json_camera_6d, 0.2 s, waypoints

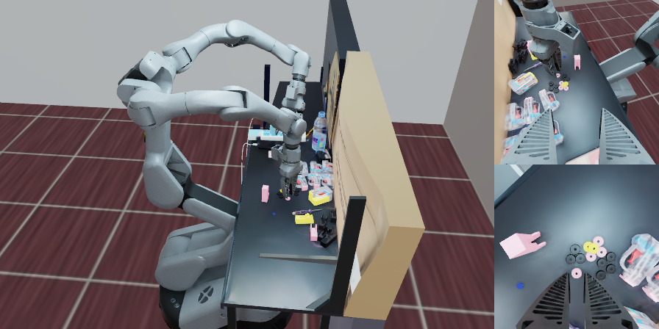R 177 123 1959, 0 83 56, 72 -39 57, 26. L 177 -137 2057, -21 98 3, -93 -21 31, 85. Camera 1239, 0 -83 -56
{"right": {"position": [0.177, 0.123, 1.959], "rotation": [-0.692, -0.405, 0.597, 0.722, -0.393, 0.570], "gripper": 0.026}, "left": {"position": [0.177, -0.137, 2.057], "rotation": [-0.308, -0.041, -0.950, -0.927, -0.212, 0.310], "gripper": 0.085}}

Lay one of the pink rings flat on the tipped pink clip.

{"right": {"position": [0.176, 0.129, 1.964], "rotation": [-0.695, -0.405, 0.594, 0.719, -0.393, 0.573], "gripper": 0.028}, "left": {"position": [0.177, -0.137, 2.057], "rotation": [-0.308, -0.041, -0.950, -0.927, -0.212, 0.310], "gripper": 0.085}}
